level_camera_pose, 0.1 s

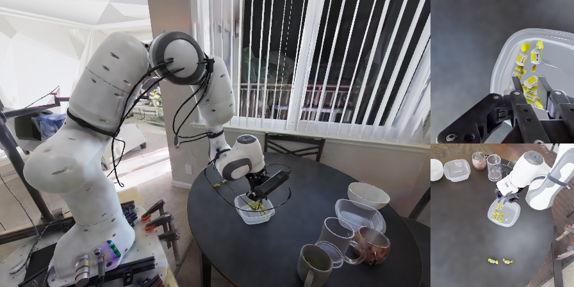R 213 558 619, 31 94 16, -84 34 -43, 24. Camera 663, 0 41 91, 100 1 0
R553640405531594516416534457024

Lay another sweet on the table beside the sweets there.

R553641404530594515416534457024
